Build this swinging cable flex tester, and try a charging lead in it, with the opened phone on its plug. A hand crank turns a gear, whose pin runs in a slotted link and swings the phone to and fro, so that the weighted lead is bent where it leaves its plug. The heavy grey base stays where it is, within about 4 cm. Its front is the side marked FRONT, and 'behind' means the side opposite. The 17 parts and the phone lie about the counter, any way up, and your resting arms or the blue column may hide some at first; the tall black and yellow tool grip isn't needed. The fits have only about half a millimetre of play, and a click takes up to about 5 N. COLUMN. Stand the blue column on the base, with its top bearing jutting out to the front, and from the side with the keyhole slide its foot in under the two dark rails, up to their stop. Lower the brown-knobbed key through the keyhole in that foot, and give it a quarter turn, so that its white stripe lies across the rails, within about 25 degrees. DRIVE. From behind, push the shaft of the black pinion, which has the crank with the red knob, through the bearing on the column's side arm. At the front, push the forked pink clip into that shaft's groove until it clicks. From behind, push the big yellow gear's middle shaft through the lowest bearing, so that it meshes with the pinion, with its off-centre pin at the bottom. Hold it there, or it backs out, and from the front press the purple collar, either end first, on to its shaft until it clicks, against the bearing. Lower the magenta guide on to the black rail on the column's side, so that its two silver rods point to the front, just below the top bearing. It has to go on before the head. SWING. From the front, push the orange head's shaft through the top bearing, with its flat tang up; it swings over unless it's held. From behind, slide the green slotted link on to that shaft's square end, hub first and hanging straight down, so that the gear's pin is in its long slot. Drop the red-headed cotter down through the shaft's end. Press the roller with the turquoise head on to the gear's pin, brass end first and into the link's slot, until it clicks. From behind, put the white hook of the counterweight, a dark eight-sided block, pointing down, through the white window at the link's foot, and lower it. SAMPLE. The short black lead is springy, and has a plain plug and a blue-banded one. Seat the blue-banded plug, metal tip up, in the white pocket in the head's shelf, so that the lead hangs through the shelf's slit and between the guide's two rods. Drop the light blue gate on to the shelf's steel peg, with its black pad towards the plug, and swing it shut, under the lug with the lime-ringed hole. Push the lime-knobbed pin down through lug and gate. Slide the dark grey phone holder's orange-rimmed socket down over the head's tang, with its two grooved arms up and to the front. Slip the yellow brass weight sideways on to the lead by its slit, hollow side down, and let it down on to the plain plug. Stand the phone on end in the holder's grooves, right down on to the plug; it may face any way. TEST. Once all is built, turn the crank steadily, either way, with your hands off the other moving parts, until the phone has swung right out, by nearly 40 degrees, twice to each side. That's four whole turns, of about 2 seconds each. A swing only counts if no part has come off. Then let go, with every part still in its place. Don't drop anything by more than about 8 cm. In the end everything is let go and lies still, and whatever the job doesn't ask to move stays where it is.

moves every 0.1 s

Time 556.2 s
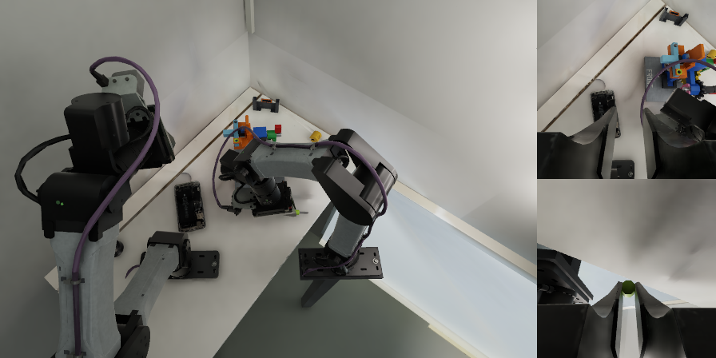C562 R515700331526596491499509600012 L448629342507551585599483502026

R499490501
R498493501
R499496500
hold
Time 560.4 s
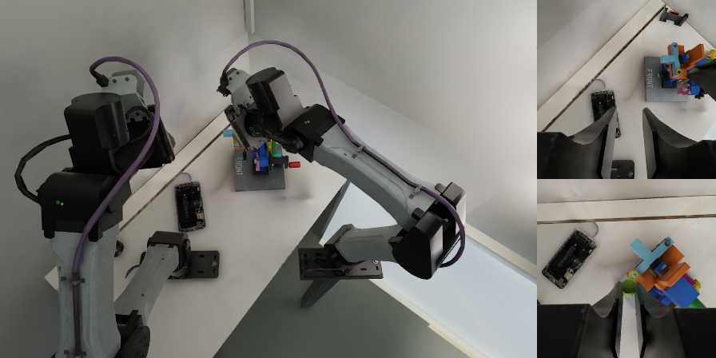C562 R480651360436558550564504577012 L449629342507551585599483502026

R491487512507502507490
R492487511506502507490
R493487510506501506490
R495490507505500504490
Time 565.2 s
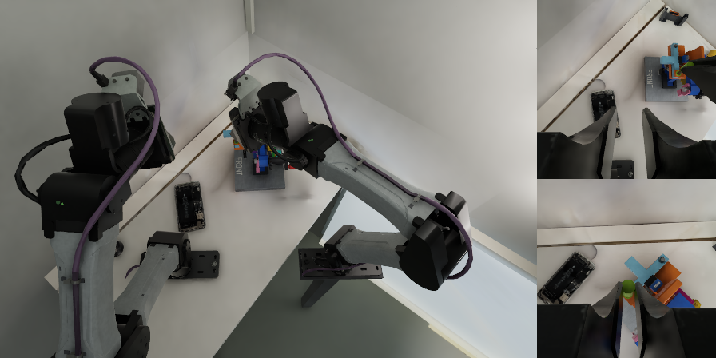C562 R478651363429542556564504577012 L449629342507551585599483502026

R500501499501500499490
R500502498502500499490
R500503498504500498490
R500506498503500498490
R500509499503500498490
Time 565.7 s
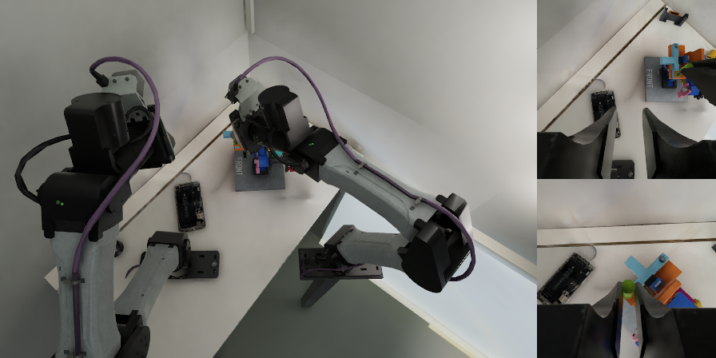C562 R478652363429541557564503577012 L449629342507551585599483502026

R500508500502500498490
R500509500
R500509500
R500509500
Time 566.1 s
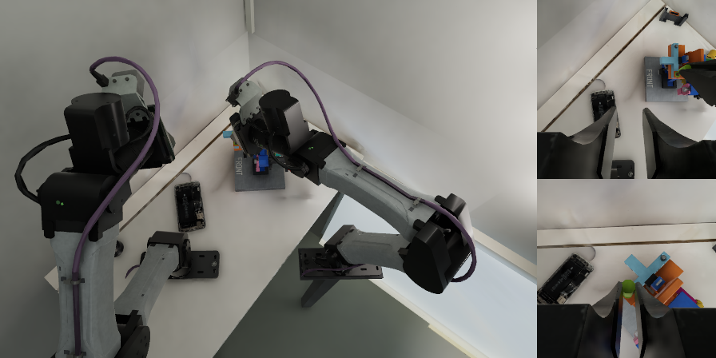C562 R478653363429539558564502577012 L449629342507551585599483502026

R500511500500500497490
R501513500500500496490
R501514500499500496490
R501514500499500496490
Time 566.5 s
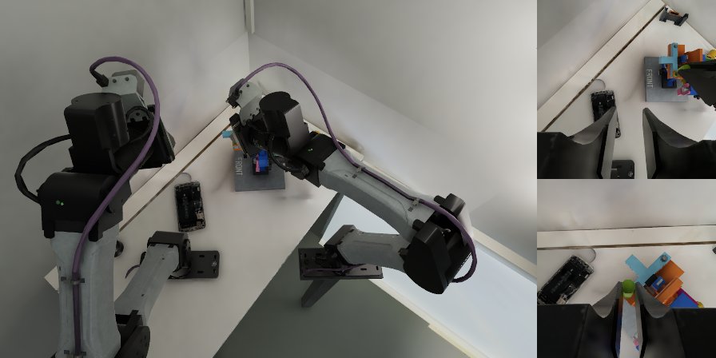C562 R478654363428538558564502577012 L449629342507551585599483502026

R502514500499500495490
R502514500499500495490
R502514500498500495490
R502514500498500495490
R502514500498500495490
R502514500498500495490
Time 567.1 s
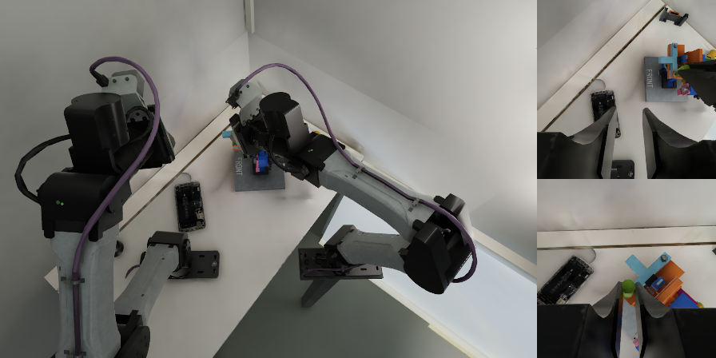C562 R478654363428538558564502577012 L449629342507551585599483502026

R502513500498500495490
R502513500498500496490
R502512500498500496490
R502512500497501497490
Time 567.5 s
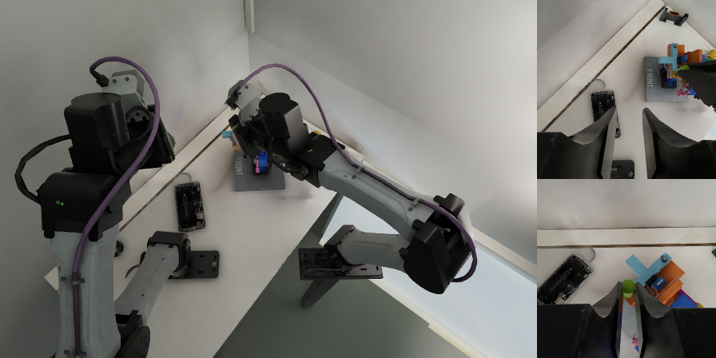C562 R478654363428538558563500578012 L449629342507551585599483502026

R502511500498501497490
R503510500498501497490
R503509500498501498490
R503508500498501498490
R503508500498501498490
R503508500498501498490
R503508500498501498490
R503508500498501498490
R503509500497501498490
R503509500497501498490
R503508499498501498490
R502508499498501498490
R502507499498501497490
R502506500498501497490
R502503500498501496490
R501500500498502496490
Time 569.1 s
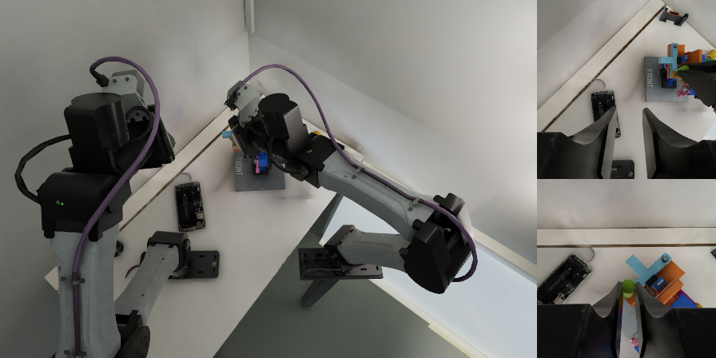C562 R477654362428538558563499578012 L449629342507551585599483502026

R501500500498502496490
R501500500498502497490
hold
hold
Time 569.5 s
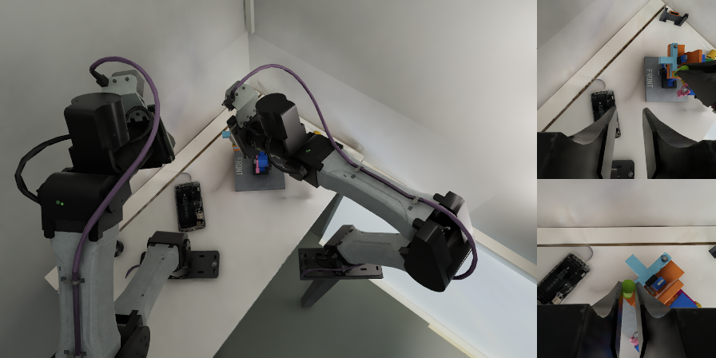C562 R477654362429539559563498577012 L449629342507551585599483502026

hold
hold
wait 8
R501500500499501499490
R501500499501500499490
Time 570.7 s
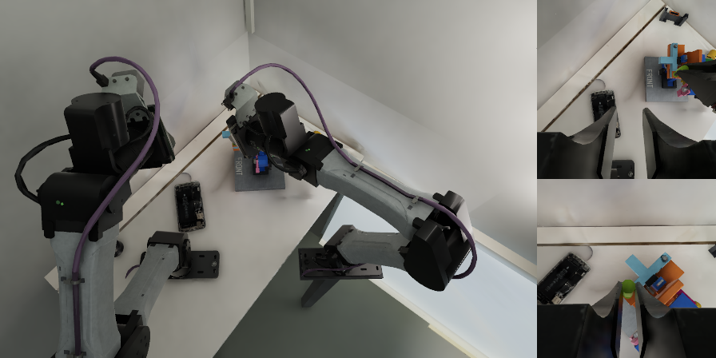C562 R477654362430540559564498577012 L449629342507551585599483502026

R502501498503500500490
R501502498504500500490
R501504498505500500490
R501504498506500500490
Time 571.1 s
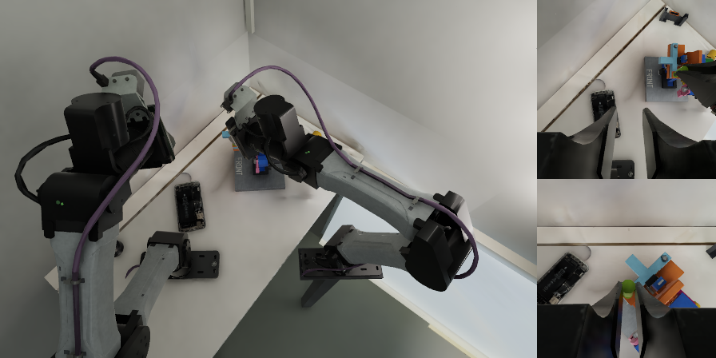C562 R477654362430539560564495577012 L449629342507551585599483502026

R501504498507500501490
R501504498507500501490
R501503498507500501490
R501505499505501501490
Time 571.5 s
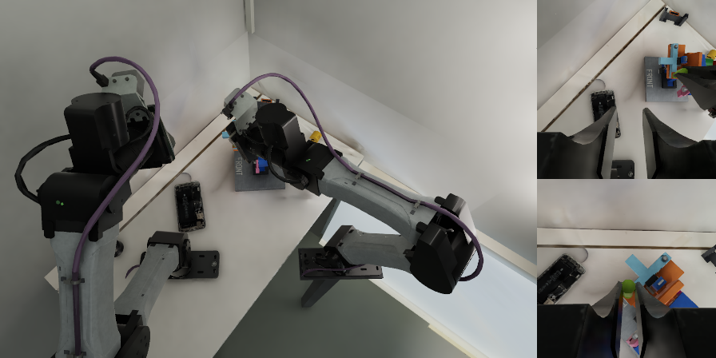C562 R477655361430535562564491577012 L449629342507551585599483502026

R501507500505501501490
R502509501503501501490
R502511503
R502510503
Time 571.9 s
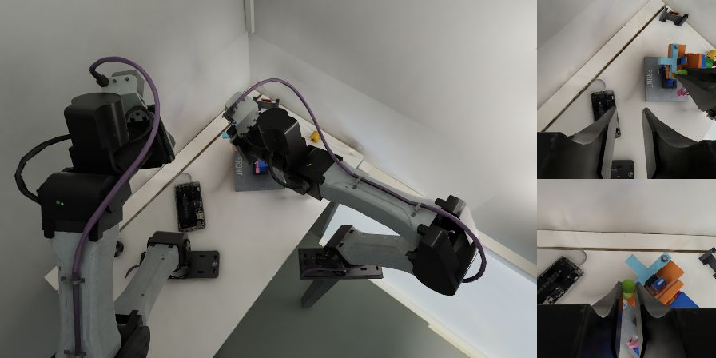C562 R477655361430532564564489576012 L449629342507551585599483502026

R502511502
R501512502
R501513502
R501514502
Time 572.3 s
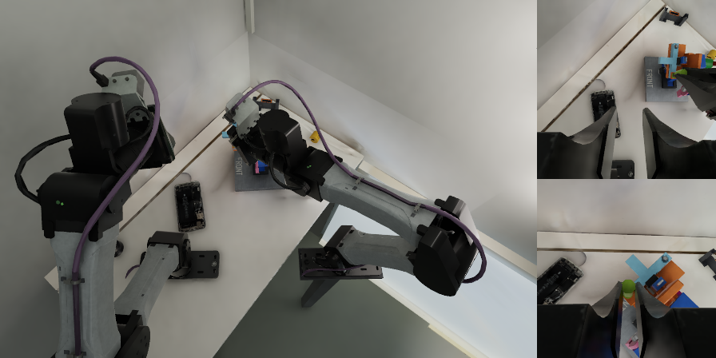C562 R477655361429530564564489576012 L449629342507551585599483502026

R501514502
R501514502
R501514502
R501514502
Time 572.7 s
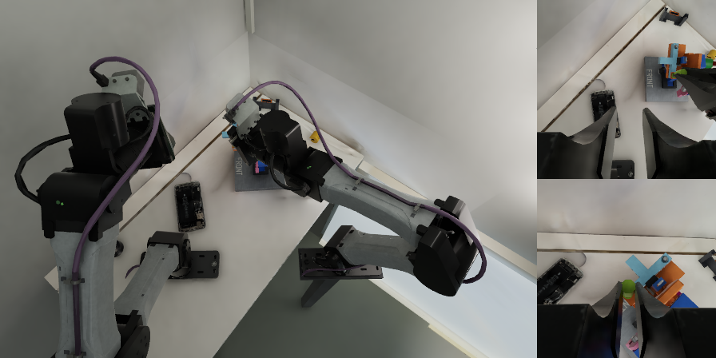C562 R477655361429530564564489576012 L449629342507551585599483502026

R502514502
R502514501
R502514501
R502514501
R502514501
R502514501
R502514501
R502514501
R502514501
R501514500
R500513499500500498490
R501512499501500499490
R502510499503500499490
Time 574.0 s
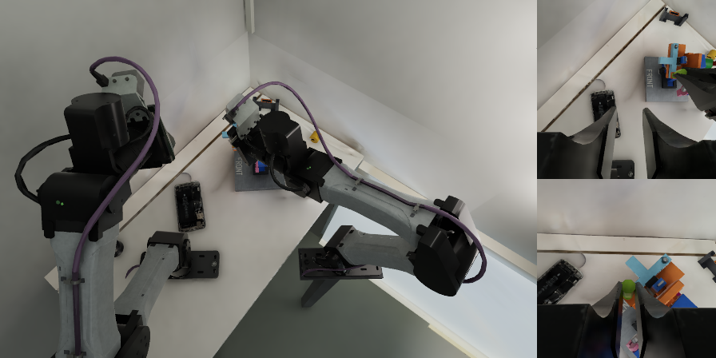C562 R477655361429529564564488576012 L449629342507551585599483502026

R502509499504501499490
R502507499504501499490
R503506499505501500490
R503504498505501500490
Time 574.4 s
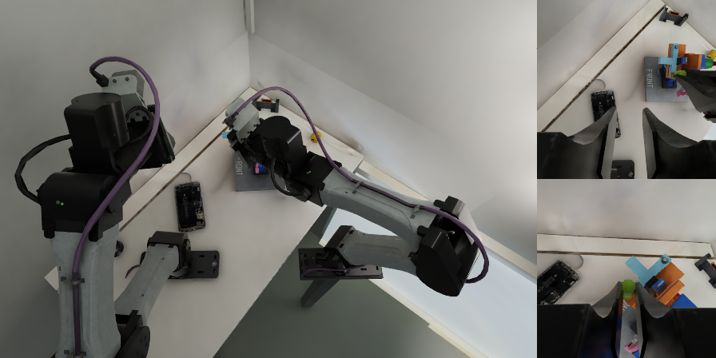C562 R477656361429526566564485575012 L449629342507551585599483502026

R503502498505501501490
R503501498505501501490
R502501498505501501490
R502502499504501501490
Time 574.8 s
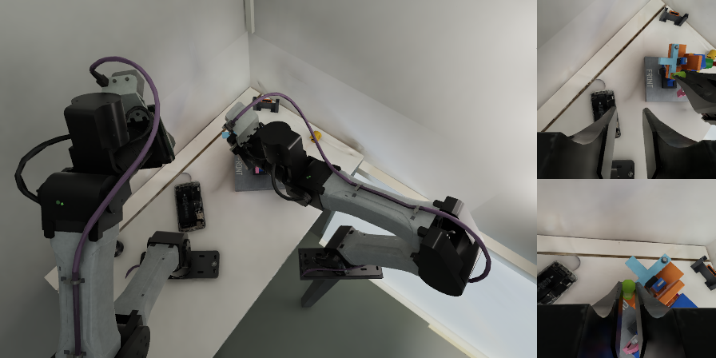C562 R477656360430523567565482574012 L449629342507551585599483502026

R502502499
R502501499
R502501500
R502501500
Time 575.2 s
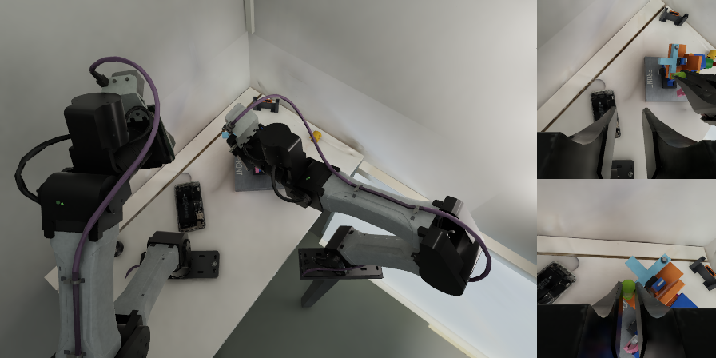C562 R477656360430523568565481573012 L449629342507551585599483502026

R502501500
R502501499
hold
hold
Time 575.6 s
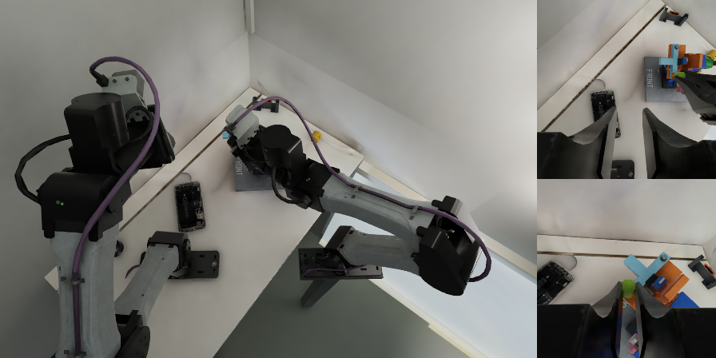C562 R478657360431523569566480573012 L449629342507551585599483502026

R500498499
R499497498
R499497498
R499497498
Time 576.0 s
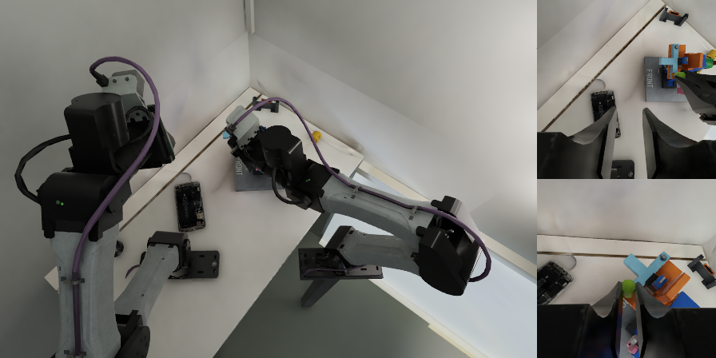C562 R478657360431522569566480572012 L449629342507551585599483502026

R499497498
R500498499
R500498500
R500500500
R501502500501498502490
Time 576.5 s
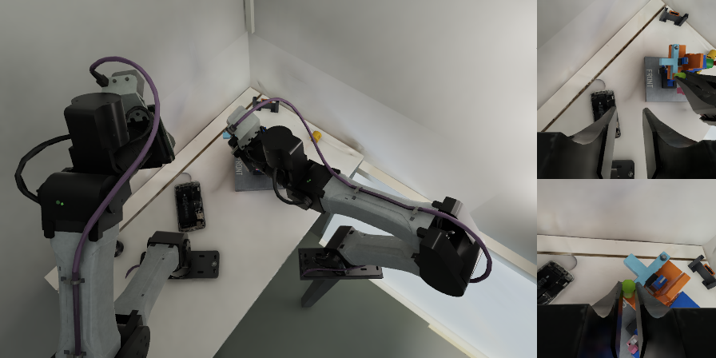C562 R478657360430522568566480573012 L449629342507551585599483502026

R501503501
R501505501
R501506501
R501508502
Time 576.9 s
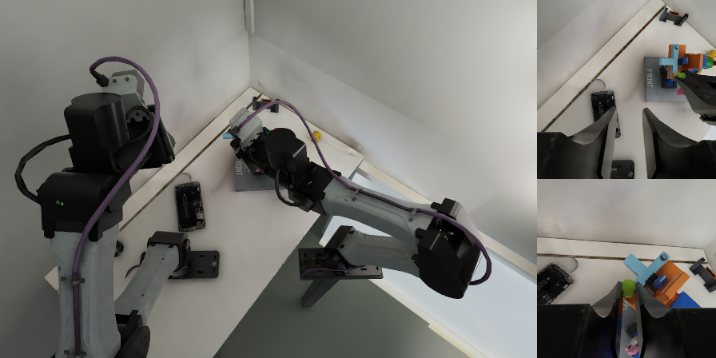C562 R478658360429519568565481573012 L449629342507551585599483502026

R501508502
R500509502
R500507502
R500507502
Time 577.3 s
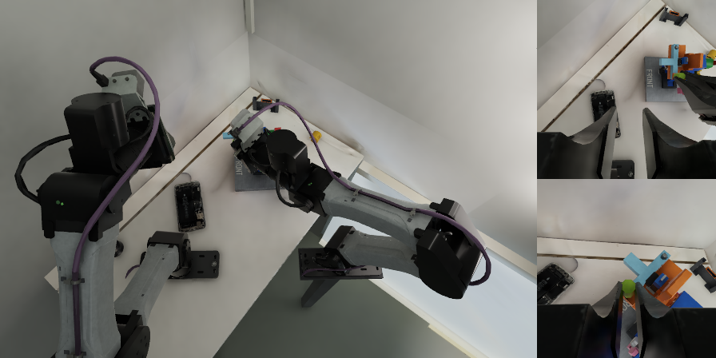C562 R478658360429518568565481573012 L449629342507551585599483502026

R500506502
R500506502
R500506502
R500506502
R500506502
R501506501
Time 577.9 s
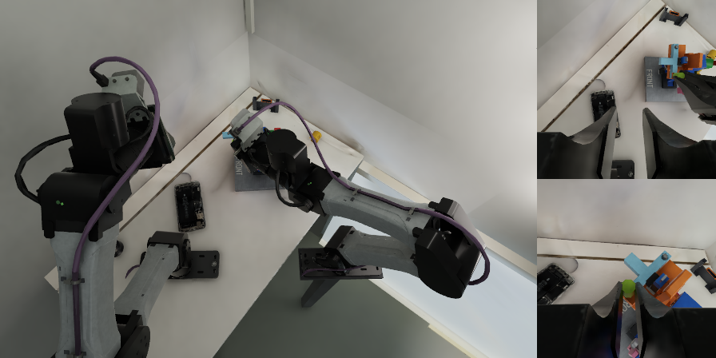C562 R478658361429518568565481574012 L449629342507551585599483502026

R501506501
R501505501
R502504500
R502503500
R502503500
R501504500
R502503500
R502503500
R501503500
R501504500
R501503500
R501502500
hold
R501502500
hold
R501501500498500500490
R500500501496500500490
R500499502493500500490
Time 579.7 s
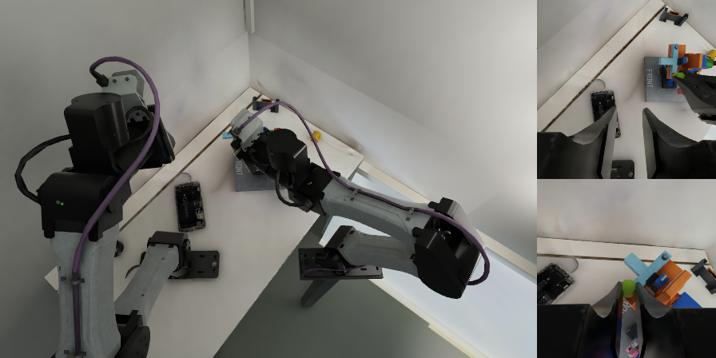C562 R478658361428519567564482574012 L449629342507551585599483502026

R500497503490500500490
R500495504486500500490
R499495504484500501490
R499495504483501501490
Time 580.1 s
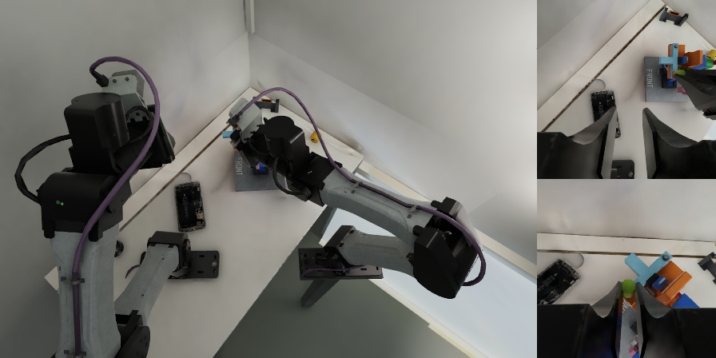C562 R478657362428527564563489577012 L449629342507551585599483502026

R499495504484501501490
R500496503486501501490
R500496503488501501490
R500497501492501501490
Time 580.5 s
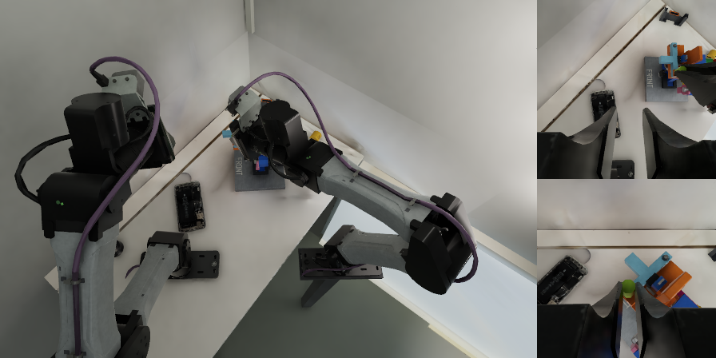C562 R477656363428536560563497577012 L449629342507551585599483502026

R500498500494501501490
R500499500496501501490
R500500501496501501490
R500500501497501501490
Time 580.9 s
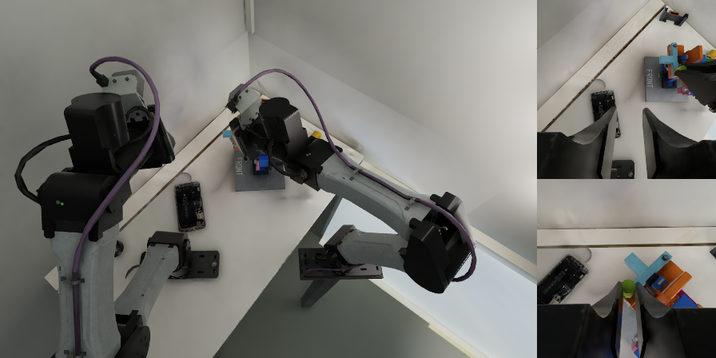C562 R478656363429537559564499577012 L449629342507551585599483502026

hold
hold
hold
hold
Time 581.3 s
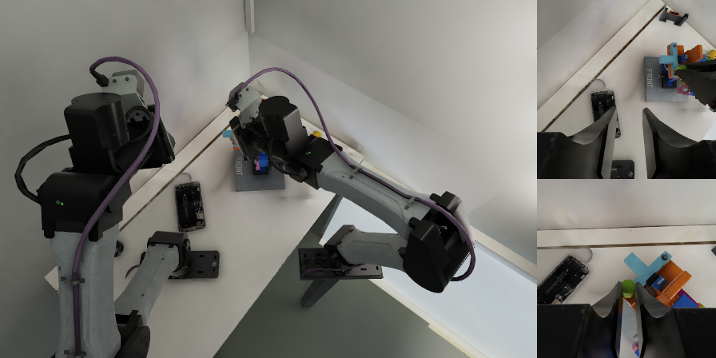C562 R478656363429537559564501577012 L449629342507551585599483502026

hold
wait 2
R500499500500500500514
R500498500501499499514
R500498500501499499512
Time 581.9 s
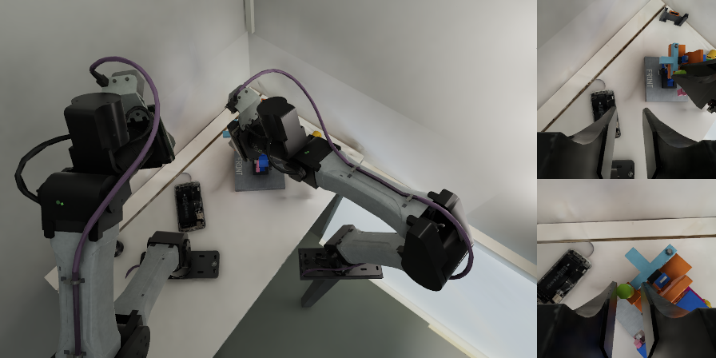C562 R478659363429541558564502577024 L449629342507551585599483502026

R499491502504500501500
R499489503505500502500
R499489503505500502500
R499489503505500502500
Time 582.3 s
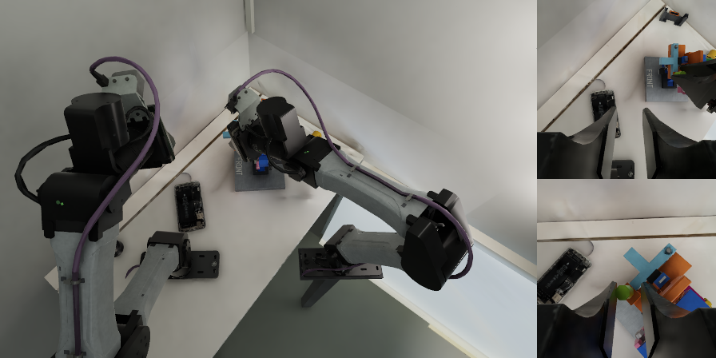C562 R478659363429542557564502577024 L449629342507551585599483502026

R499490503504500502500
R499490502504500502500
R499491502504500502500
R499491502504500502500
R499491502504500502500
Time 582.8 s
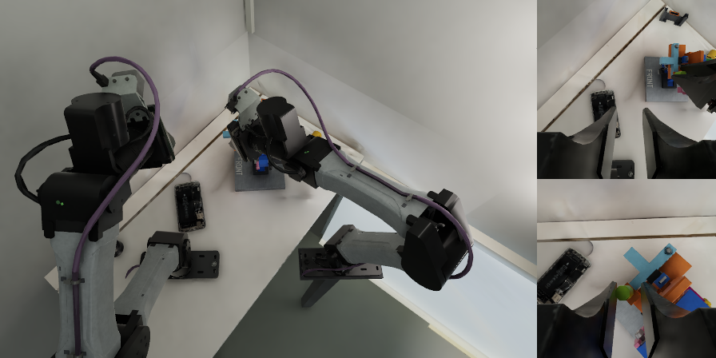C562 R478659363430542558564502577024 L449629342507551585599483502026

R499492502504500502500
R499492502503500502500
R499492502503500502500
R498493502503500502500
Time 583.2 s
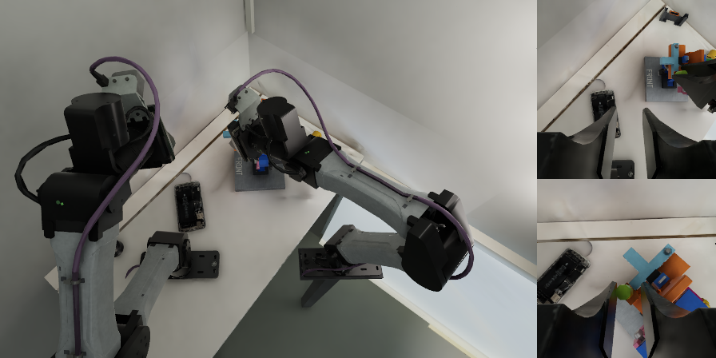C562 R478659363430541558564501577024 L449629342507551585599483502026

R498493501503500502500
R498494501
R498494501
R497495501
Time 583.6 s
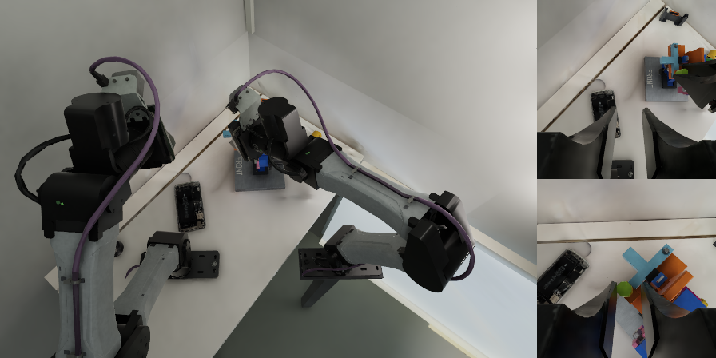C562 R478658363430540559564500576024 L449629342507551585599483502026

R497495501
R497495501
R498496501
R498497501
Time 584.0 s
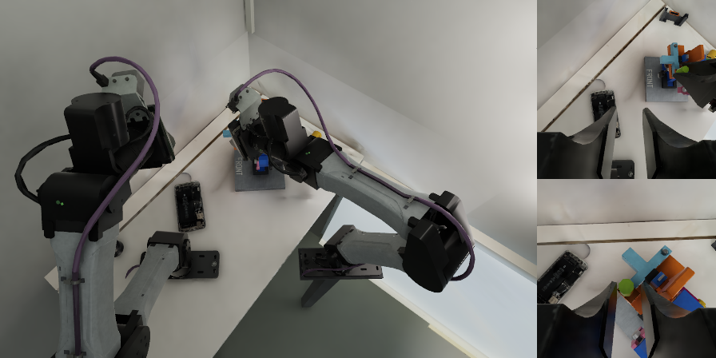C562 R478658363430540560565500576024 L449629342507551585599483502026

R498497500
R498498500
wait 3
R501497498 L503501506499501500500
R502494496 L506501513497501500500
R507489492 L511506525494504502495
